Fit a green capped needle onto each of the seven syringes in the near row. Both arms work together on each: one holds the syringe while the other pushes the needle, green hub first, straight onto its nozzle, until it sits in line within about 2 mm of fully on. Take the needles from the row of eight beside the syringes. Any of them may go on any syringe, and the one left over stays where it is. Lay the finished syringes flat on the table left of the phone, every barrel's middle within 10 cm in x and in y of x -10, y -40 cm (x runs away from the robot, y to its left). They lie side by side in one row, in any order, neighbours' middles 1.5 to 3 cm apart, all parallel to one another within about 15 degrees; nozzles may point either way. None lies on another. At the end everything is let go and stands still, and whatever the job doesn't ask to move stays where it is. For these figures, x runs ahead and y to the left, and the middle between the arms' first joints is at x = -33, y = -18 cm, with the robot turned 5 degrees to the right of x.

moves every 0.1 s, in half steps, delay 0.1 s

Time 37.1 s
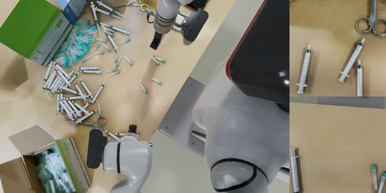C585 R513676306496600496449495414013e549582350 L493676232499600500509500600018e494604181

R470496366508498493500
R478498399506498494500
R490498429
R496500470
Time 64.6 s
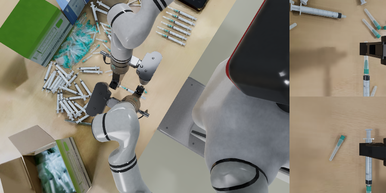C585 R479678278483595474457469415004e534582328 L498678270514595528544469584018e498615198

L499480494
R511502514 L493460481
R522502529502500499497 L487442471
R542504566506500499497 L477452453
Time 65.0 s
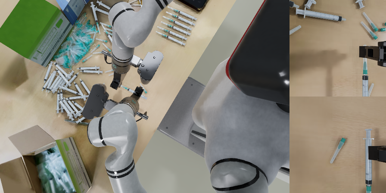C585 R482678280483595474457469415004e536581332 L497670267514595528543468585018e497613196

R558504591508502498497 L472466442
R567506611510502497497 L478482448
R568504613508502498497 L488490465
R571504614508502498497 L497496483
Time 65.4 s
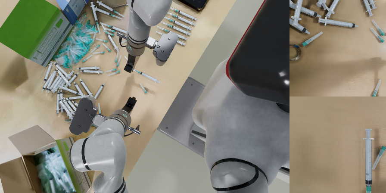C585 R496679299486597479457475414004e544578347 L492665258513595528543469584018e495610190

R571504614510502497497 L500500493
R568506609509502495497e571498563
R567506602509502495497e571502555
R552522578507502496497
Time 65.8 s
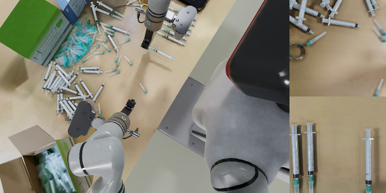C585 R511681322489598485456482412004e557577360 L492665257513595528543469585018e495609189

R534536556
R516536526
R506530513
R499514498498500501514
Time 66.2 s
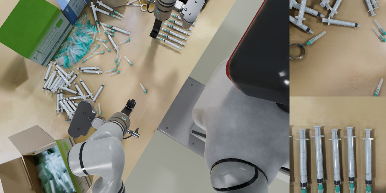C585 R514687327490598486455483412004e562579363 L492665257514595528544469584018e495609189

R502502499500500500509e510514501
R500498500500500500506e507510500
hold
hold
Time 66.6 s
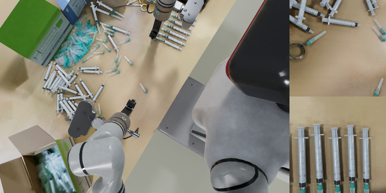C585 R514687327489598486455482413013e563580364 L492665257514595528544469584018e495609189

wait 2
R504484502
R503466505
R498428508510500494500
R494400509521500488500
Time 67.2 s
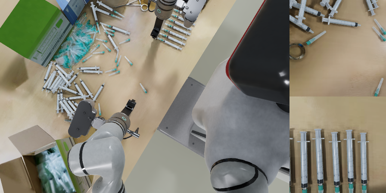C585 R516680328493599488454486413013e561576363 L492665257514595528544469584018e495609189

R487414501522496489500
R488442500519496489500
R495472499510498494500
R493490497
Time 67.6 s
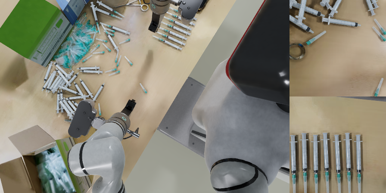C585 R514667328500600500454500411013e553567360 L492665257514595528544469584018e495609189

hold
hold
hold
hold
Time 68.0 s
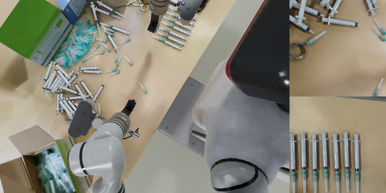C585 R514667328500600500454500411013e552567359 L492665257514595528544469584018e495609189

hold
hold
hold
hold
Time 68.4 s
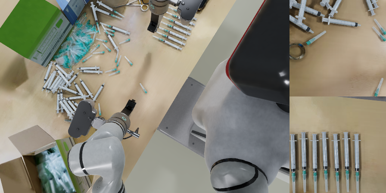C585 R514667328500600500455500411013e552567359 L492665257514595528544469584018e495609189

hold
hold
hold
hold
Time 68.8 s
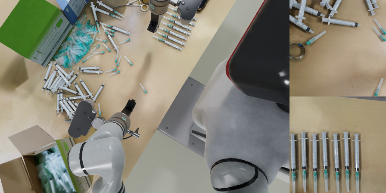C585 R514667328500600500455500411013e552567359 L492665257514595528544469584018e495609189

done
